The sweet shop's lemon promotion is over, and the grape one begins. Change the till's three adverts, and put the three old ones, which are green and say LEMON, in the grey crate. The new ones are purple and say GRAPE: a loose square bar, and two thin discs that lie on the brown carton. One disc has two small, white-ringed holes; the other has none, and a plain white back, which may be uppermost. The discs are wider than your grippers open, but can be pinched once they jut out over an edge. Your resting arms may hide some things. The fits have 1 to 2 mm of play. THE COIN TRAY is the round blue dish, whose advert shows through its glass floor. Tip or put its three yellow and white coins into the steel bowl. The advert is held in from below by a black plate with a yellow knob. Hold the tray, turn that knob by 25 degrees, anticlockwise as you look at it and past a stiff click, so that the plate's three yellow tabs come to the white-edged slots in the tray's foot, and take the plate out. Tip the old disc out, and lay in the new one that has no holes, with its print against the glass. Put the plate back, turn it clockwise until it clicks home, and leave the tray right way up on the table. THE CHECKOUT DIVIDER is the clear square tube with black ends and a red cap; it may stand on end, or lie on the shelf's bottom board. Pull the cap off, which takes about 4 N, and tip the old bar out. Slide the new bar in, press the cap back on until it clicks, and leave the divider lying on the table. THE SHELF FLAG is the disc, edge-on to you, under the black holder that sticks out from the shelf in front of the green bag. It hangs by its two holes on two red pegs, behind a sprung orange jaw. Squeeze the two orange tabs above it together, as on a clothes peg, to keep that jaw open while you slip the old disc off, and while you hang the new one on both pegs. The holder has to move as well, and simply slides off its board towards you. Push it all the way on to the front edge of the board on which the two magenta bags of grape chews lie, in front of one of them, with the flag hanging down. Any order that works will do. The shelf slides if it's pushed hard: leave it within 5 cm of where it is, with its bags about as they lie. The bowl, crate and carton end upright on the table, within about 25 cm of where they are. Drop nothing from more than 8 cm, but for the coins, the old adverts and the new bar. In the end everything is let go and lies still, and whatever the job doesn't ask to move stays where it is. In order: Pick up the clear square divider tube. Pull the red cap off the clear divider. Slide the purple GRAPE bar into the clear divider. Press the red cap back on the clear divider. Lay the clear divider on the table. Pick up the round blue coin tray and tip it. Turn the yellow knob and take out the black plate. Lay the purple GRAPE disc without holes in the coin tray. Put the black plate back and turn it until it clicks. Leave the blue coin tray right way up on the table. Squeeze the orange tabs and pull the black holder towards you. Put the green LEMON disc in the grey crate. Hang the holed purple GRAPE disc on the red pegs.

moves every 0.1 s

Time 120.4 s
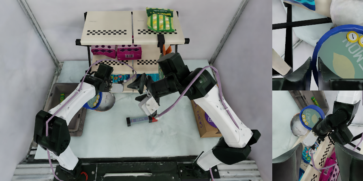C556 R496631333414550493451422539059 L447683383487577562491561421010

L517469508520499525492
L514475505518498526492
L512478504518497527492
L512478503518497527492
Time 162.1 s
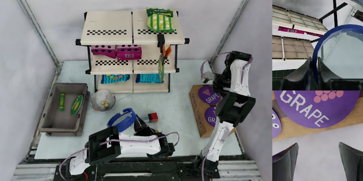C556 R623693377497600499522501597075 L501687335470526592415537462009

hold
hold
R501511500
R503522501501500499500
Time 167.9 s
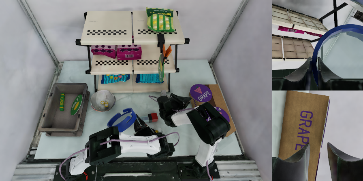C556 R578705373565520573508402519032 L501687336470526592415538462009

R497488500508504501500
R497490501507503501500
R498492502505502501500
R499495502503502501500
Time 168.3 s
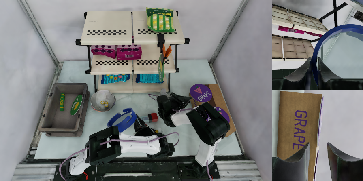C556 R577703373567516572509401513032 L501687336470526592415538462009

R500498501
hold
R500503499
R500504499
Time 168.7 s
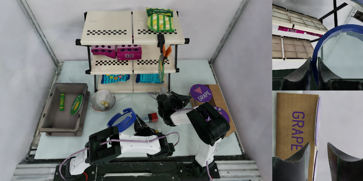C556 R577701373568515572510401511032 L501687336470526592415538462009

R500504499
R500503499
R500502500
hold
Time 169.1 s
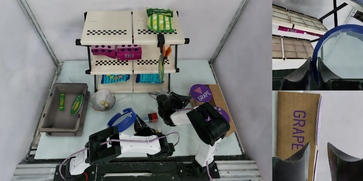C556 R577702373568515571509401512032 L501687336470526592415538462009

hold
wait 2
R507501506
R514501510
R516501512
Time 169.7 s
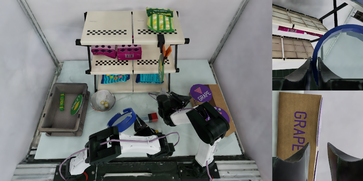C556 R578703374568516571509401513032 L501687336470526592415538462009

R517501513
R514500513
R511500512
R508499510
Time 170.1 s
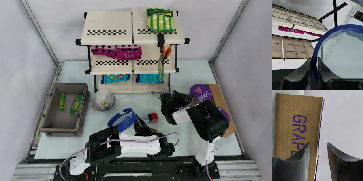C556 R582704377569516571509401514032 L501687336470526592415538462009

R507498510
R507498510
R509498511
R510497511
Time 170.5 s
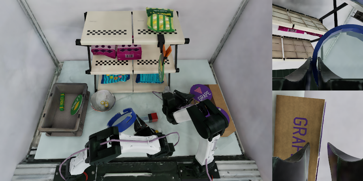C556 R583705378568517571509401515032 L501687336470526592415538462009

R508496511
R505495509503498501500
R503495508502498501500
R502496506
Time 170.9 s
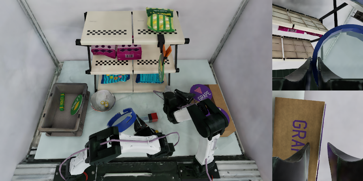C556 R584705379568517571509401514032 L501687336470526592415538462009

R503496505
R503495505502499500468
R503495505502499500468
R503496504502500500480
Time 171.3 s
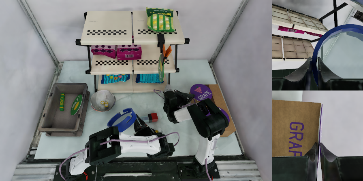C556 R585703380568515572510401511004 L501687336470526592415538462009

R502501501
R501503501
R500503500
R500503500
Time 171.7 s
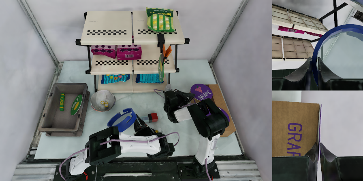C556 R585703381568515572509401512003 L501687336470526592415538462009

R500503499
R500503499
R500503499
R500503499
R500503499
R500503499
R500503499
R500503499
R500503499
R500503499
R500503499
R500503499
R500490497499501500497
R499478495499502501497
R512473488500507502497
R524469481503512504497
R534469478505516504497
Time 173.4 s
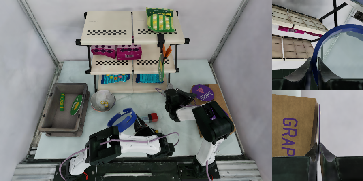C556 R588700379570519569512402515003 L501687336470526592415538462009

R541468475508520506497 L502499500
R542467473509521507497 L504499499500501500492
R534466477510519506498 L504499499
R528460480514518509498 L514497496500504500492
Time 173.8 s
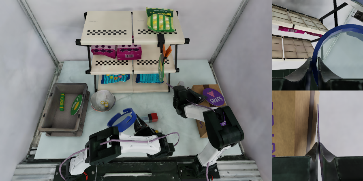C556 R600697373579524557521403513002 L501687335471526592415537463009

R522454484519516512498 L523496493501507500492
R515450488523514516498 L535494489502510499492
R510449490525512519498 L542492487503512498492
R500454495524509521498 L546490487504513498492
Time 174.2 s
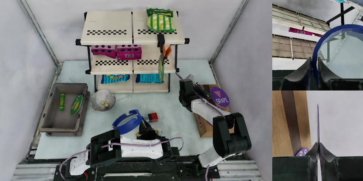C556 R605688371581530551537407496002 L509687332479526594412537470009

R494459497523506522497 L546489488504513499492
R489463497522505522497 L547487489505513499492
R487464496522504523497 L548487488505513498492
R485463496523505523497 L549486488506514498492
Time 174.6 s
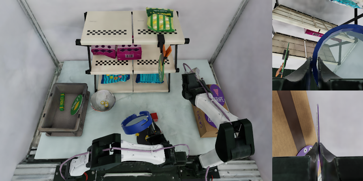C556 R601682371574542552557420483002 L522686329491526596408536482009

R483462496523504524497 L550485487506514497492
R480462495523505524497 L550484487506513496492
R478462494522504525497 L547482487506513496492
R476462492521505525497 L543483488506511496492
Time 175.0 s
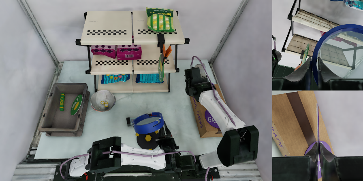C556 R596678370565553555574439471002 L535684325505524597407535496009

R474463491520505525497 L540484489506510496492
R471464490519505526497 L530486492505507496492
R469466489518505526497 L521489494504505496492
R467467487517505527497 L513493497503503496492
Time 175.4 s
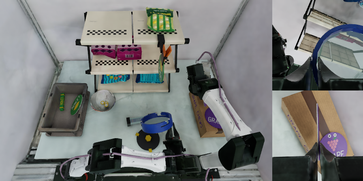C556 R588674367553563557585463462002 L544681323513521597406535505009

R466467486516505527497 L507495499502501496492
R465467484515506527497 L504497499502500496492
R464467484514506527497 L502498499501500495492
R464468483513507528497 L502498499501500495492
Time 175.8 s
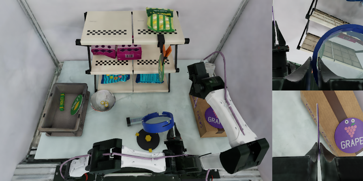C556 R578670362539573557588488455003 L545681323514520597406534506009

R463469482512507528497 L502498499501500495492
R462470481510508528497 L501497499501499495492
R460470481509508528497 L501497499501499496492
R459470481508508528497 L500497499501499497492
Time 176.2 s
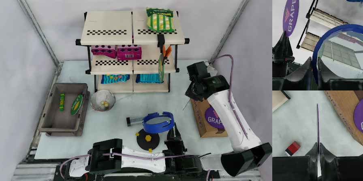C556 R567667356523581554584512447003 L545680323515519597407537507009

R458471481507508528497
R457471480505508528497
R456471480504509528497
R455472480503509527497
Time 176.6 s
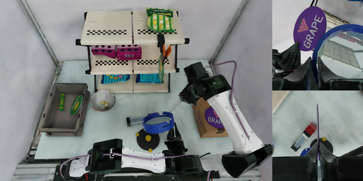C556 R556665350508586550574528439002 L545680323514517598408538506009

R454474480501509526497
R457477483502505523497 L503503500498502500492
R449478480499503525497 L506506500496504501491
R449481479497502524497 L506506500496504501491
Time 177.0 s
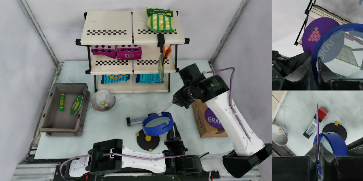C556 R546663345496589546564537433003 L544679322513516598408539506010

R458480485499505520497 L503503500498502502491
R465484488500505516497
R472489490501505513497
R478490492502504511497 L498499501
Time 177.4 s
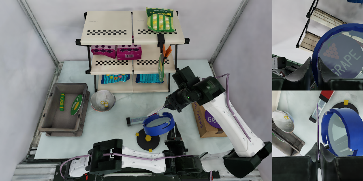C556 R534662339483591538553541426003 L546680322515519597408539507010

R485492495503503508497 L498499501
R492494496505502505497 L498499501
R497494496507501504497
R499494496508500503497
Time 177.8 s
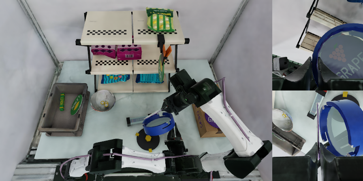C556 R532664336482592534550538422003 L546680322515519597408538507010

R500491497510499503497
R499490499511498504497
R499491500511498503497
R499491500511498503497
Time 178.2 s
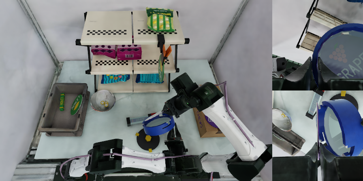C556 R533666334481592535549539422003 L545680322515519597408538507010

R499491501510498502497
R499490502509498501497
R499490503509498501497
R499490503509498501497
